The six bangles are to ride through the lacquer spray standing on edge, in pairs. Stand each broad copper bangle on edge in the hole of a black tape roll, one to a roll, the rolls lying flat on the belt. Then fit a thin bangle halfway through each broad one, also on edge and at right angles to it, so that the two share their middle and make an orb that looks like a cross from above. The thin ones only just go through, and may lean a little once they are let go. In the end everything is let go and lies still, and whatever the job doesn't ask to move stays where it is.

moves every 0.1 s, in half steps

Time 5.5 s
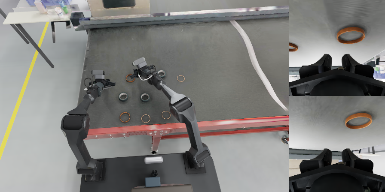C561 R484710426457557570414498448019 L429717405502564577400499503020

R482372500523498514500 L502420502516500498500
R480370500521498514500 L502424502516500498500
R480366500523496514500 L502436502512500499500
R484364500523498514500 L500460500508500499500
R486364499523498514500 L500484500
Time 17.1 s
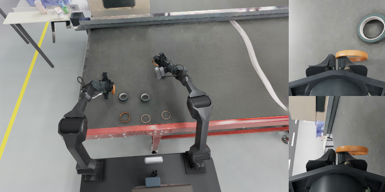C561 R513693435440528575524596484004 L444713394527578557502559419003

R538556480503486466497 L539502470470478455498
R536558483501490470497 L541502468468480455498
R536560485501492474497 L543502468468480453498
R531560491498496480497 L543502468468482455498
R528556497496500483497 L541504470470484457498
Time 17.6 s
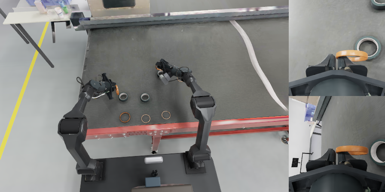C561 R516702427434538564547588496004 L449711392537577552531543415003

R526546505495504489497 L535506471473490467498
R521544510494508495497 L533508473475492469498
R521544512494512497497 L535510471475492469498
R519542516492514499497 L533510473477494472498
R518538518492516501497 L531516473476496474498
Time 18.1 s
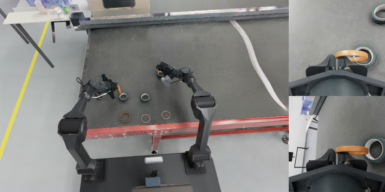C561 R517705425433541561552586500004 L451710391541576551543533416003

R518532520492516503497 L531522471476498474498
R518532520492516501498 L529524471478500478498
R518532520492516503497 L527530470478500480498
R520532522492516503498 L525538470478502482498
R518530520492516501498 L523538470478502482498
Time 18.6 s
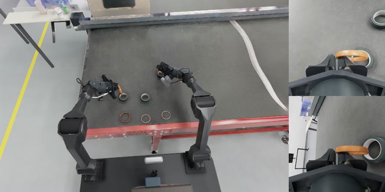C561 R518707426434541562551586497004 L453710391543575550547529417003

R517522516494512499498 L523534472479502484498
R509510509496508500498 L523534474479504486498
R504502502 L521532474481504486498
L520530476481504486498
L520530476481504486498
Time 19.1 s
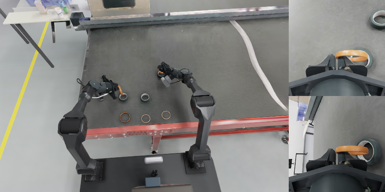C561 R520709427437543564551586492004 L453711391544575550548527417003

L520528476481504486498
L518524476483504488498
L514516479489504491498
L507508489493502493498
L505504494
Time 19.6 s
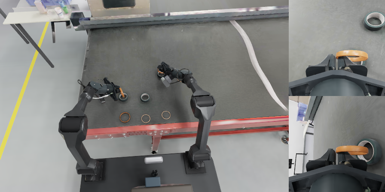C561 R520709427437543564551586492004 L455714388548576544549518415003

hold
hold
hold
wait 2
R498502500504498500498 L500504498502496500498
R496506500506498501498 L500510496500492500498
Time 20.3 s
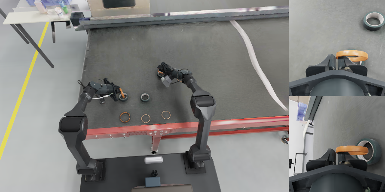C561 R520710427437543565551586493004 L455715387549576543549516415003

R494512499508496501498 L500516496500492502498
R494516499508496501498 L500516500504492502498
R494518499 L502512502504494502498
R494520497 L502510502
R492516497 L502504502
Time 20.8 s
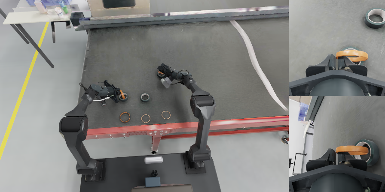C561 R520712427437541566552586496004 L455719387547576545553516417003

R492512497 L502504502
R492510497 L502504500
R492508497 L502504500
R492508495 L502506500
R492508495 L502506500
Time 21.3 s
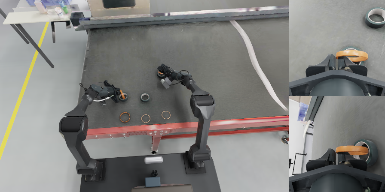C561 R520713427437541566552586496004 L455719387547576545553517417003

R492508495 L502506500
R492508497 L504506500
R494504497 L504506500
R496502498 L502506500
L502506500
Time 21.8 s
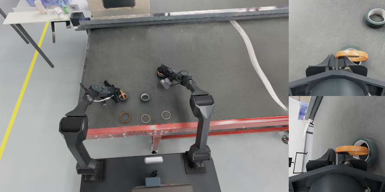C561 R519714427436541565551586497004 L455719387547576545553517417003

L502506500
L500504500
L500504500
R500500500500500500518 L498504498500500500518
R500500500500500500518 L498504498500500500518
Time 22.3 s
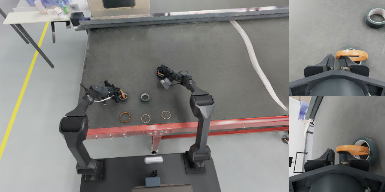C561 R519714427436540565551586497014 L455720387547576546553518417014

R500500500500500500511 L500504500500500500512
hold
L500494502
L500494502
L500494502
L500496502
L500496502
R501502494 L494496497
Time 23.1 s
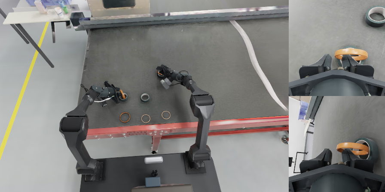C561 R519714427436540565551586497020 L455720387547576545553517417020

R499502490 L489498493
R496502480 L477500486
R495496471500498502500 L466502479498502500500
R503464468502504504500 L470488473503508506500
R507436469501510506500 L481476472509514515500
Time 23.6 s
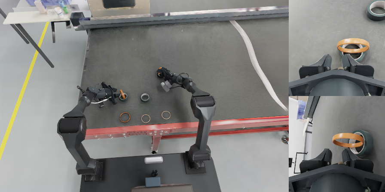C561 R520714422436541565550586494020 L451720385545576547552520417020

R524418480499522512500 L495478467514522523500
R541416492496534518500 L501488464515526530500
R534446499495528514500 L503498472512520523500
R542458504492530515500 L502504476512522525500
R548464505488534517500 L500506478515524530500
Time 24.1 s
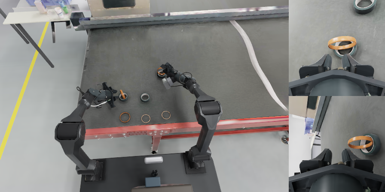C561 R526700420445536575540591485020 L452718379542578547536533413020

R558462506488540521500 L501506474519528536500
R564460506488542523500 L501508474520530538500
R566466504488542525500 L500508476520532538500
R568474503485542527500 L500508478522532538500
R566480500485542527500 L500506480522532538500
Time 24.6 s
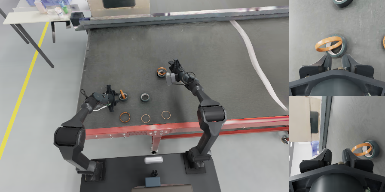C561 R538692421463535586518593469020 L454719373535580549508549413020

R564484498485540527500 L500504482522532538500
R562486498485538527500 L500504484524532539500
R560488498487538527500 L500504484524534539500
R559492498487536529500 L499504486524534541500
R555496497485536529500 L499502486524534541500
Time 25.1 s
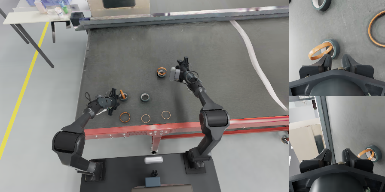C561 R550689421481538590488591459020 L456719368529580552478558422020

R553500497485534529500 L499502488526534539500
R549502497485534529500 L499500488526536539500
R546502500487532529500 L501498490528536539500
R544502502489532529500 L503496492528536539500
R542500504489532527500 L503496492529536537500
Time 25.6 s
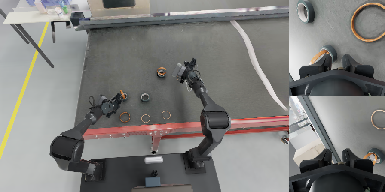C561 R560692419495546588458579456020 L458720363526579556449560438020

R540498506491532527500 L505494492531536537500
R535500507491530529500 L505494492531538537500
R533504509491530529500 L507492495533538537500
R531510511489530529500 L509492495533538537500
R529516513487530527500 L511490495533538535500
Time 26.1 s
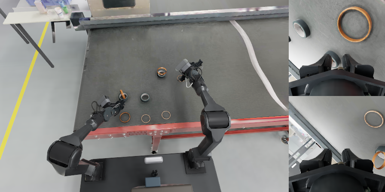C561 R567694419504554584431562463020 L460720358526575561426556462020

R527522513485528527500 L511490495533538535500
R525524514487528529500 L513488495535540536500
R521526516487528529500 L515488493535540534500
R519528516487528529500 L519486494535540534500
R516530518485526527500 L521486492537540534500
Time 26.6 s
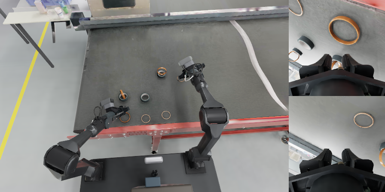C561 R570701419507565575411539475020 L462719352528571565411544490020

R514530517485526527500 L521486492537542532500
R510534517485526529500 L523486490537542532500
R508536517485526529500 L525488490537540530500
R506540517485524527500 L527488489539542530500
R506544517486522525500 L527488487539542530500
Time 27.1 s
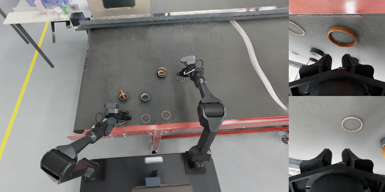C561 R570710420503576565401513490020 L465719347533566568406527519020

R505548515486518521500 L527490487538540526500
R505548513488516517500 L529490487536540526500
R507530511493510507500 L524490496529530517500
R509526511496506504500 L522490498527526515500
R511522511498504500500 L522492500525522510500
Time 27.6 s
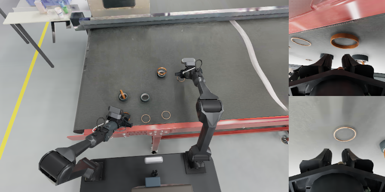C561 R568719420499581558400499499020 L468720343537563568408514538020

R513522511498502498500 L522494498525522510500
R513514509 L520492502521518508500
R515510510501500494500 L518494502519518508500
R515508510503500494500 L518498502519518508500
R515510510503500494500 L520500500520518506500
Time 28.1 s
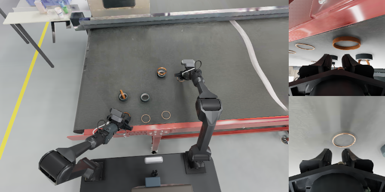C561 R568724420498583555400496501020 L469721340540560569411506546020

R515506510505500492500 L520498504518516506500
R515502510503498492500 L518502504516514504500
R513500507503498492500 L518508504512512505500
R513500507503498490500 L516510504512512505500
R515498508503498490500 L516506506512512503500
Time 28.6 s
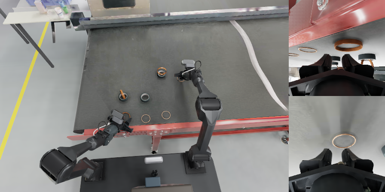C561 R568725421498583556400495503020 L469723339541560569413503550020

R515498508503496490500 L513500507512510501500
R511498507503496492500 L515498510510508501500
R510496505503498494500 L513498509510508501500
R506494505 L513498509510508501500
R504496504 L513496509510506499500
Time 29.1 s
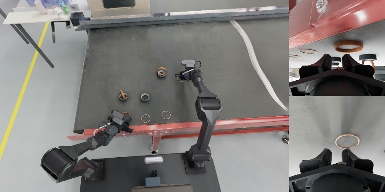C561 R569725421500583556400499501020 L470724339542559569414502551020

R502496502 L511494509510506499500
R500496502 L509494507508504499500
L506494503
hold
hold
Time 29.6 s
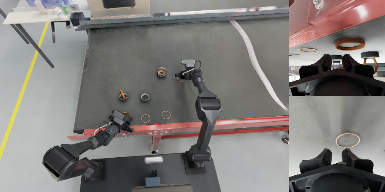C561 R569724421500582557400499501020 L471723340544557570415500553020

hold
R500512500 L502510500
R500524502 L502522502
R500532502 L502530502
R500540498 L502532502
R501538494 L502526502
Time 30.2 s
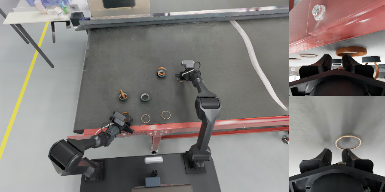C561 R569728423500582558400499501020 L471728341544557570415500553020

R501532494 L502518502
R501522494 L500510500
R501514494
R501512492 L498504498
R501512492 L498504498
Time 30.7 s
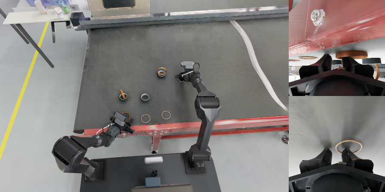C561 R569730423500582558400499501020 L472729341544555570415500553020

R501510492 L498504498
R501510492 L498504498
R501508494 L498504498498500500480
R501508494 L498504498498500502480
R501508494 L498504498498500502494
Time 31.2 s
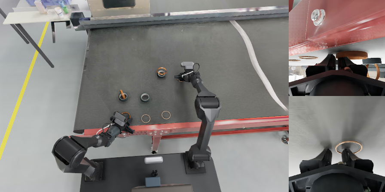C561 R569730422500582558400499501020 L472729341544555570415500553004

R501506494 L498504500
R501506494 L498504498
R501506494 L498504498
R500506496498500500480 L498504498
R500506496498500500480
R500506496498500500494
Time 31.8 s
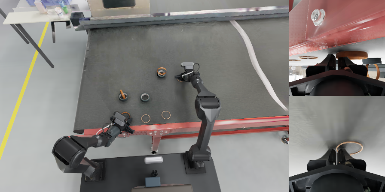C561 R569730422500581558400499501001 L472729341544555570415500553004

R500506496
R500506496
R500506498
R500506498 L498496500
R500504498 L498488498
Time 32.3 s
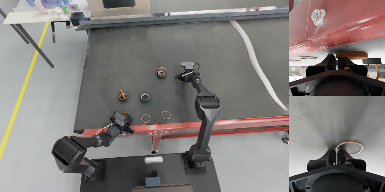C561 R569730422500581558400499501001 L472729341544556570416500553004

R500496498 L498478500
R500486496 L500466502
R500480498 L503464506
R500476498 L505464511507500495498
R500470502 L508462517511500493498
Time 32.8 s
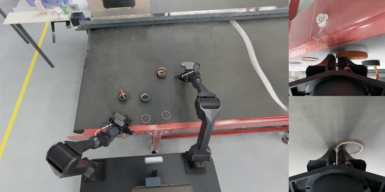C561 R570730421500583556400499502001 L470729338542562566416500554004

R499466506 L510460519513500491498
R499460508 L510462519513500491498
R499456512506500501500 L510464519513500491498
R499456514508500501500 L510466519513500491498
R496456518510500501500 L510466521513498491498
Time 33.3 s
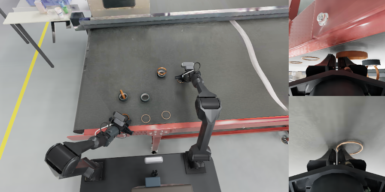C561 R570730419500585552400499502001 L470728338543562566416500554004

R498456520512498501500 L510466521513498491498
R498456520512498501500 L510468519513500493498
R498456522512500501500 L505476515509498495498
R496456522512500501500 L503486508504498496498
R496464518512500501500 L502494504
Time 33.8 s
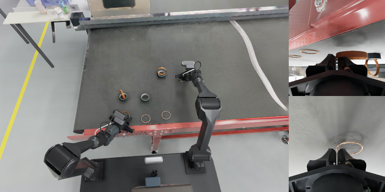C561 R570727420500584554400499501001 L472724340544557569416500554004

R495476512508500501500
R495488508
R495494506
R498498504
hold
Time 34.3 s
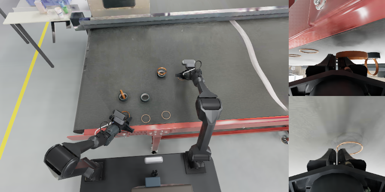C561 R570725421500583556400499501001 L471724341544557570415500553004

hold
hold
hold
hold
R498486498500500498500 L502486504500498498498
R496470496502498498500 L505470509501496494498
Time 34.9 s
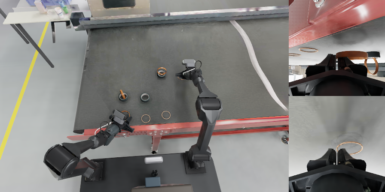C561 R570724422500582557400499502001 L472723341544556570415501553004

R485446487510496497500 L509462515497492486498
R478428478517494494500 L512464517492488479498
R476436476517496494500 L511474515490486481498
R471442471521494494500 L510478517490486481498
R467446467523492494500 L510480517490486479498
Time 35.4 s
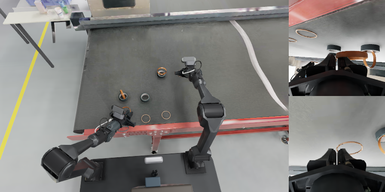C561 R566709418501574567400501500001 L474715346544552573411512545004

R461444462527490495500 L512480519488484475498
R472462475518492496500 L509490511490488481498
R467468471518490498500 L509494513488488483498
R461470462520486500500 L511496515488488481498
R450466453524484500500 L514494517486486479498
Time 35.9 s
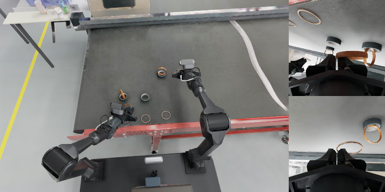C561 R559698410497563578400502494001 L476711350544548575411528535004

R463476470518486500500 L511498511490490483498
R459482466516486502500 L511498511490490483498
R456486458516482502500 L515498513488490481498
R445484444518480504500 L516494520486488477498
R457492464514484501500 L513498513490492483498
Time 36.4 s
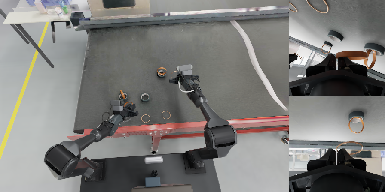C561 R551690400487551585401501485001 L478708354544546577413543524004

R458496462512482503500 L513498511490490483498
R454500453512480505500 L513498513490490483498
R445500442514478505500 L514494519488488479498
R458506462510482505500 L513498513490492483498
R458510460508480505500 L513498511490492483498
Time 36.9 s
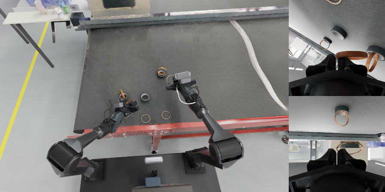C561 R543685390476541588403499474001 L481707358544545578418555514004

R455514449507478507500 L513498513490490481498
R446516436507474509500 L514494517488488477498
R456518458505480507500 L513496511492492483498
R456522456503480506500 L513494511492492481498
R455528447501478508500 L515494513492490479498
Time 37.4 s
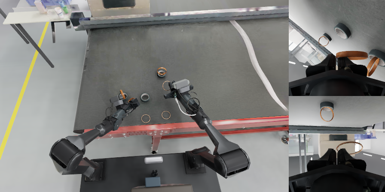C561 R535683378463531587408497462001 L482706361543544579425566504004

R450532435501476510500 L516490518490488475498
R460530456499480506500 L515490513494492483498
R462532454497480506500 L515488513494492481498
R459536446495478508500 L515488515494492479498
R452542433495474510500 L516488518490490475498
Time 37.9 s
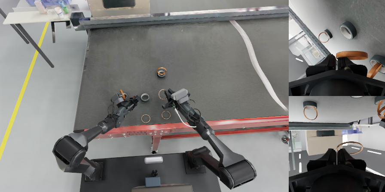C561 R529683367451525583413495450001 L484704364542543580434575494004

R462540454493480507500 L513490513494494481498
R464542454493480507500 L515488515494492479498
R463546446491476507500 L514488517492490475498
R461548442491476507500 L514486519492488475498
R460550438489474507500 L516482524491486469498
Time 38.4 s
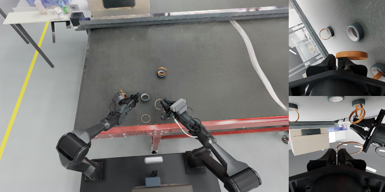C561 R522687352436519574424491436001 L487703369542542581449584483004

R458552436487474507500 L519478528489484465498
R461554444485474507500 L523478530488484459498
R464554454485478505500 L523478528488482457498
R470548475484484502500 L523480528488482457498
R475542492484488500500 L523478528488482457498
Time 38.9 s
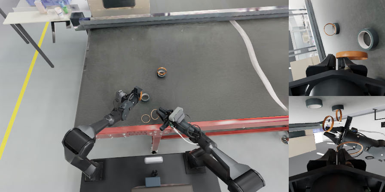C561 R515690341424517563435487425001 L490702376540539583477592468004

R483538504486494501500 L521478528490484459498
R487538507486498499500 L520478524492486461498
R493538509486500497500 L515480515495492473498
R495538512484502496500 L515482511496492476498
R497540512482502496500 L515482511498494478498
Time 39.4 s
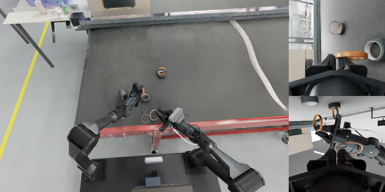C561 R514690341422515561437488423001 L493702381539537584501591460004

R497540512484502496500 L513482509498494482498
R497534512486502497500 L511482507498496482498
R497524508490502499500 L513482507500496484498
R498514504 L512486505500496484498
L512488503501498488498
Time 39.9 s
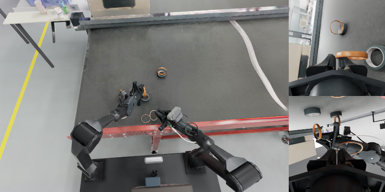C561 R514695342424521561436482426001 L494703384538537585512589456004

L510484501503500492498
L508480499505502494498
L508476497506502497498
L506474497506502497498
L507474495506502499498
